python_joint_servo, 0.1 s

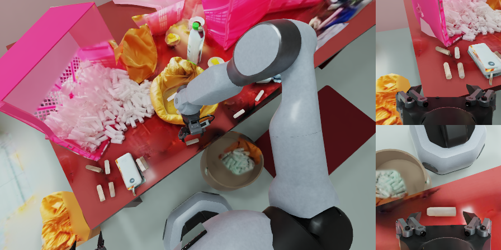R joints -121 -70 45 99 12 27 -29, 389 -216 48, -17 6 -98, 31 95 0, 84. L joints 122 -70 -71 -136 -26 30 29, 291 329 132, 76 -22 -61, -28 -96 0, 90. Camera 173 -32 907, 31 -23 -92, -59 -81 0
right.servo_j([-2.114, -1.226, 0.783, 1.720, 0.207, 0.469, -0.515])
right.gripper.move(0.084)
left.servo_j([2.132, -1.223, -1.241, -2.379, -0.454, 0.525, 0.500])
left.gripper.move(0.090)

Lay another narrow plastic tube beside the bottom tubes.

right.servo_j([-2.172, -1.232, 0.784, 1.691, 0.188, 0.445, -0.493])
right.gripper.move(0.085)
